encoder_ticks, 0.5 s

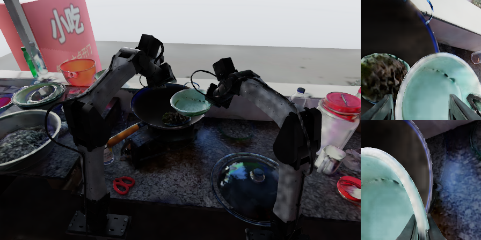R joints 31 105 108 -50 4 43, 429 -66 283, 62 30 -73, -8 -90 -44, 8. L joints -22 104 123 -60 7 -36, 436 115 360, 65 -39 -66, 0 -86 51, 51. Camera -328 -14 751, 79 8 -60, 11 -99 0
2397,3242,3282,1476,2090,2542,8,1802,3232,3445,1364,2132,1634,51

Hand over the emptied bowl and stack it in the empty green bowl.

2396,3214,3299,1491,2079,2548,0,1802,3223,3446,1358,2112,1621,50
